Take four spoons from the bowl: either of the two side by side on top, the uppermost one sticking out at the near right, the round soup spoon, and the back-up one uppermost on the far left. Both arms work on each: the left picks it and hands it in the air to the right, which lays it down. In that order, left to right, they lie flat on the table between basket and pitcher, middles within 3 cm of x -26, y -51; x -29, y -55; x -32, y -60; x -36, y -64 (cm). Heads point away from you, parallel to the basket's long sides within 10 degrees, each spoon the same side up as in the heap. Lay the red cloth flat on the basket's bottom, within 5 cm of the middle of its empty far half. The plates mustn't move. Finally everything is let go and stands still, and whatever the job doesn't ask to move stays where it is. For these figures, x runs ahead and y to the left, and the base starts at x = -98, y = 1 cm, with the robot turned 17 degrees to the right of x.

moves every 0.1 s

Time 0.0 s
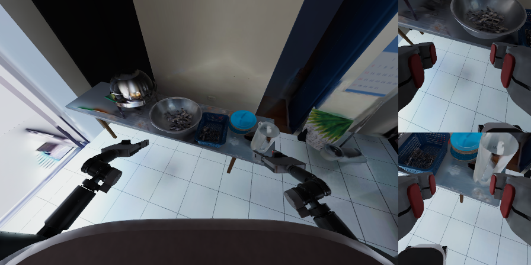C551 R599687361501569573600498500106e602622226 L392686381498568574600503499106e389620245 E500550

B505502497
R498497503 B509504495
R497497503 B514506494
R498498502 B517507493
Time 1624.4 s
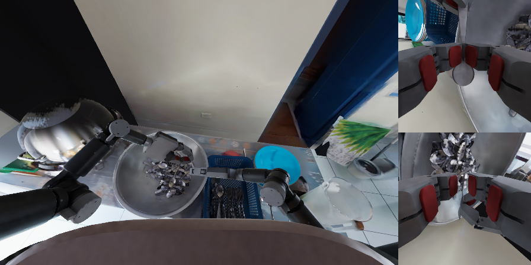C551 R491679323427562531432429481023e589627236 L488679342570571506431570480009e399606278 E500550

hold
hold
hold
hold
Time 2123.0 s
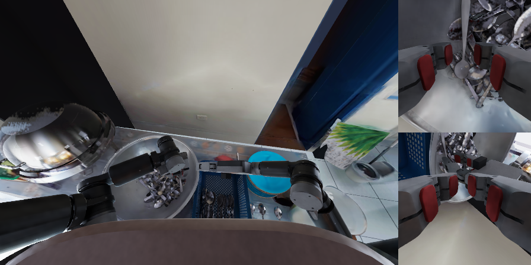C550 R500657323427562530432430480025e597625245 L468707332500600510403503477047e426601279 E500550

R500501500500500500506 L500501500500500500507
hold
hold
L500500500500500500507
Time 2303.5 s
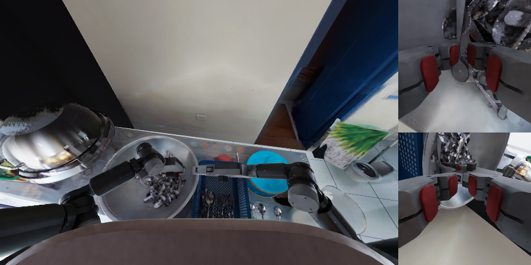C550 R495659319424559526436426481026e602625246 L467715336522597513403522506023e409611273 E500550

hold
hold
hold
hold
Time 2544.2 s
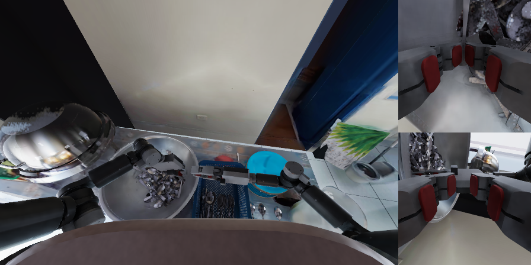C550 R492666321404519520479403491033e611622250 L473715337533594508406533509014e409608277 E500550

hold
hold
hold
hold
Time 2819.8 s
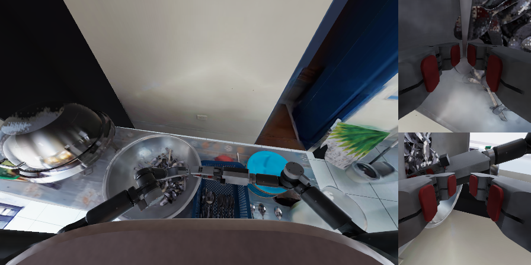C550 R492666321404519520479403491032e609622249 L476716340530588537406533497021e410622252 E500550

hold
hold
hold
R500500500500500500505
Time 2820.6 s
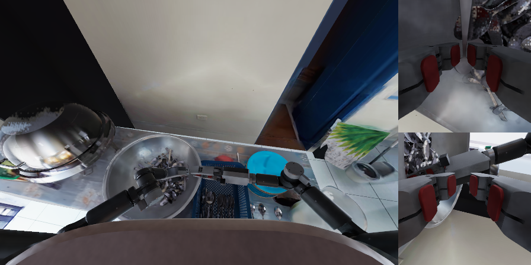C550 R492666321404519520479403491028e609622249 L476716340530588537406533497021e410622252 E500550

hold
R500500500500500500505
hold
hold
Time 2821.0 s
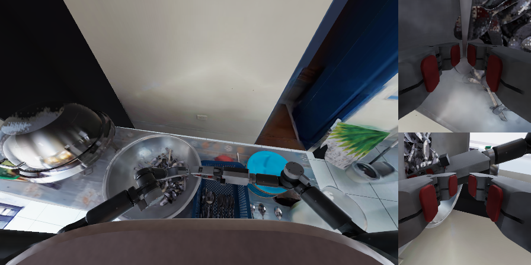C550 R492666321404519520479403491026e609622249 L476716340530588537406533497021e410622252 E500550

hold
hold
hold
hold
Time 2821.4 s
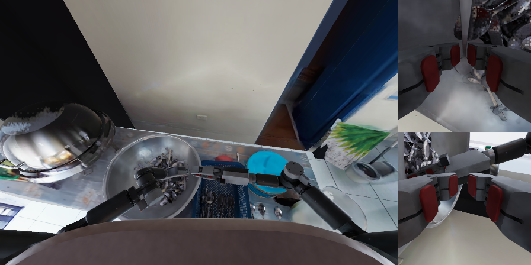C550 R492666321404519520479403491029e609622249 L476716340530588537406533497021e410622252 E500550

R501500500500500500506
hold
hold
hold
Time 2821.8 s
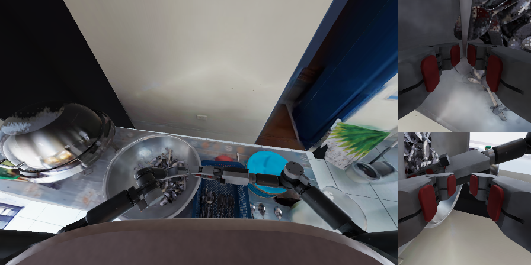C550 R492666321404519520479403491032e609622249 L476716340530588537406533497021e410622252 E500550

hold
hold
hold
hold
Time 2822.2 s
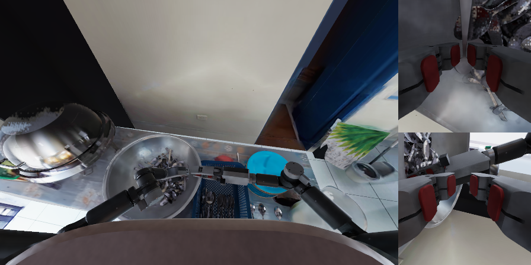C550 R492666321404519520479403491030e609622249 L476716340530588537406533497021e410622252 E500550

hold
hold
R500500500500500500505
hold
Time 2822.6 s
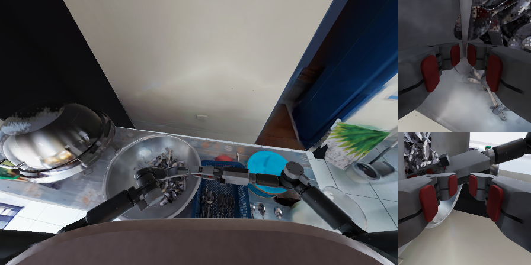C550 R492666321404519520479403491027e609622249 L476716340530588537406533497021e410622252 E500550

hold
R500500500500500500506
hold
hold
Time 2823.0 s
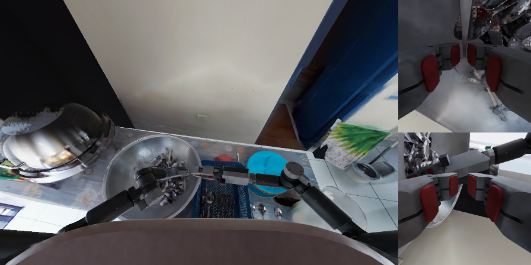C550 R492666321404519520479403491024e609622249 L476716340530588537406533497021e410622252 E500550

R500500500500500500507
hold
hold
R500500500500500500505
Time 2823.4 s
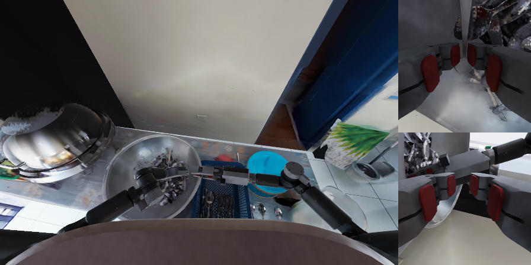C550 R492666321404519520479403491032e609622249 L476716340530588537406533497021e410622252 E500550

hold
hold
hold
hold
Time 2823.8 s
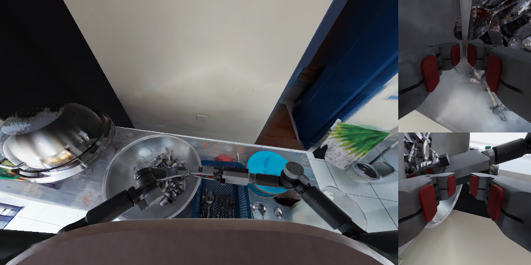C550 R492666321404519520479403491030e609622249 L476716340530588537406533497021e410622252 E500550

hold
hold
R500500500500500500505
hold
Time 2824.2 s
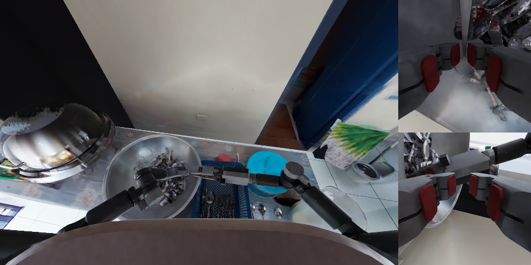C550 R492666321404519520479403491028e609622249 L476716340530588537406533497021e410622252 E500550

hold
R500500500500500500505
hold
hold
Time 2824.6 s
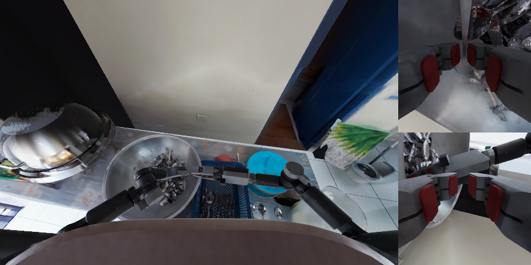C550 R492666321404519520479403491027e609622249 L476716340530588537406533497021e410622252 E500550

hold
R500500500500500500505
hold
hold
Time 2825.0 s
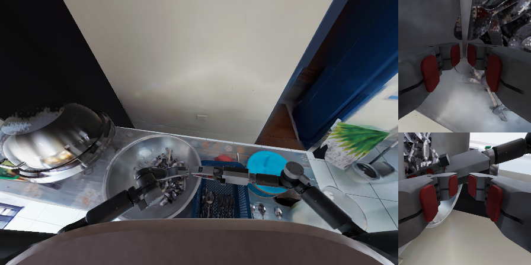C550 R492666321404519520479403491029e609622249 L476716340530588537406533497021e410622252 E500550

R500501500500500500506
hold
hold
R500500500500500500505
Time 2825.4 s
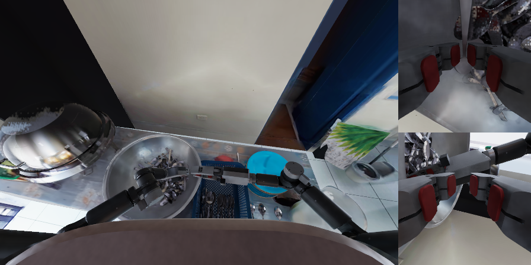C550 R492666321404519520479403491032e609622249 L476716340530588537406533497021e410622252 E500550

hold
hold
hold
R500500500500500500505
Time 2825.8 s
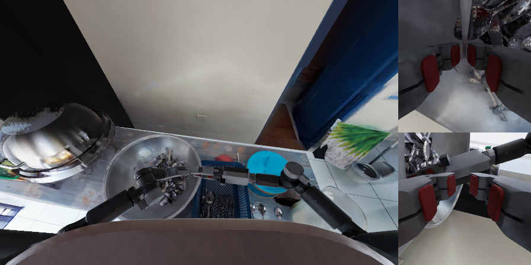C550 R492666321404519520479403491031e609622249 L476716340530588537406533497021e410622252 E500550

hold
hold
R500500500500500500507
hold
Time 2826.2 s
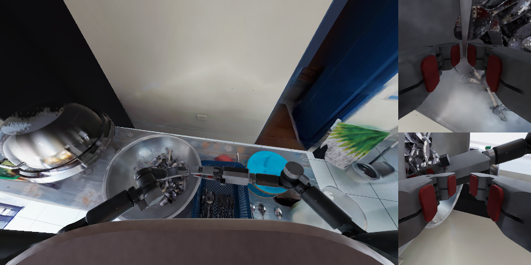C550 R492666321404519520479403491028e609622249 L476716340530588537406533497021e410622252 E500550

hold
R500500500500500500505
hold
hold
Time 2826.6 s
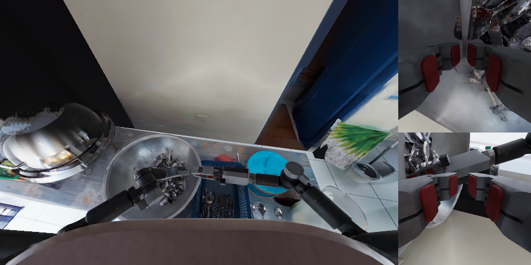C550 R492666321404519520479403491028e609622249 L476716340530588537406533497021e410622252 E500550

R500500500500500500505
hold
hold
hold
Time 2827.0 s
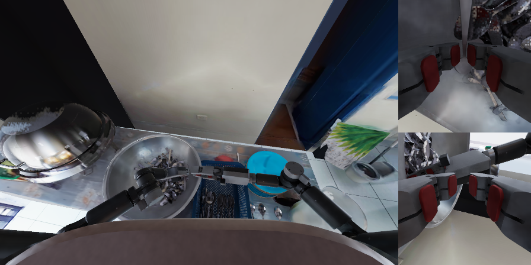C550 R492666321404519520479403491030e609622249 L476716340530588537406533497021e410622252 E500550

hold
L500500499499500499500
L499500498497500498500
R501500500500500500507 L499500498497500497500
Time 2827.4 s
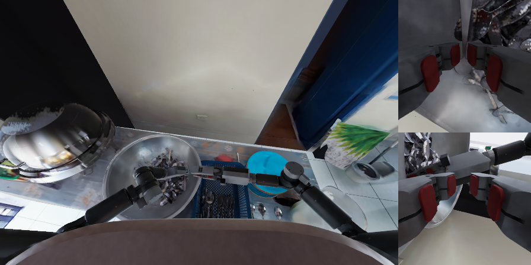C550 R492666321404519520479403491032e609622249 L476716339532588535407535496021e409622253 E500550

hold
hold
R500500500500500500505
hold
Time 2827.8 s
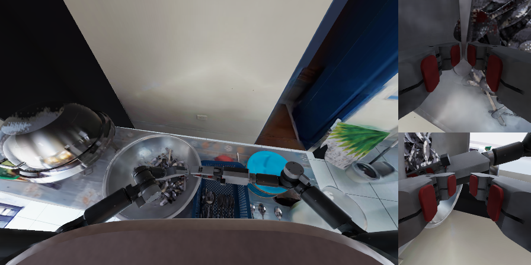C550 R492666321404519520479403491028e609622249 L476717339532588534407536495021e409622253 E500550

hold
R500500500500500500506
hold
hold
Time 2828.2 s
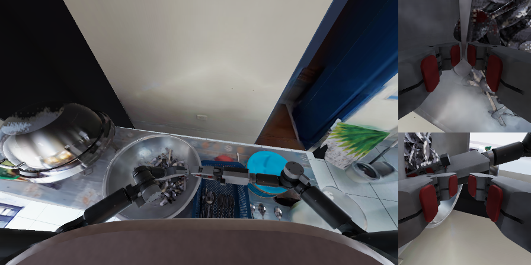C550 R492666321404519520479403491029e609622249 L476717339533588534407536495021e408622253 E500550

hold
hold
hold
hold
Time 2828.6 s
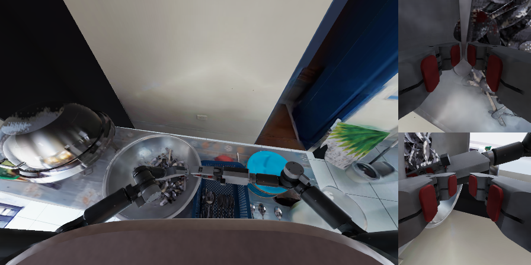C550 R492666321404519520479403491030e609622249 L476717339533588534407536495021e408622253 E500550

R500500500500500500505
hold
hold
R500500500500500500505
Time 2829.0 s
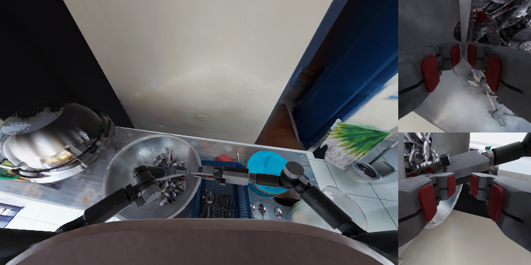C550 R492666321404519520479403491032e609622249 L476717339533588534407536495021e408622253 E500550

hold
hold
R500500500500501500506
hold
